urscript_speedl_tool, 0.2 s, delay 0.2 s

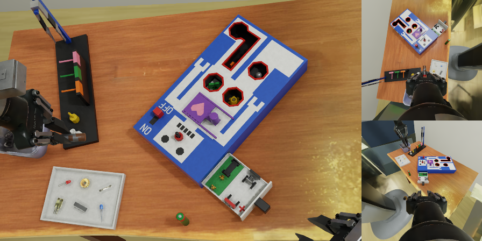R 33 737 124, -43 81 40, 68 1 73, 25. L -342 746 291, 22 98 5, 6 4 -100, 13. Camera 850, -18 91 37, 98 19 0

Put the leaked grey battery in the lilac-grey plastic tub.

speedl(in_tool([0.000, 0.000, 0.000, 0.00, 0.00, 0.00]), a=5) # right
rq_move(189) # right
speedl(in_tool([-0.074, -0.020, -0.001, -0.08, -0.04, 0.22]), a=5) # left
rq_move(255) # left
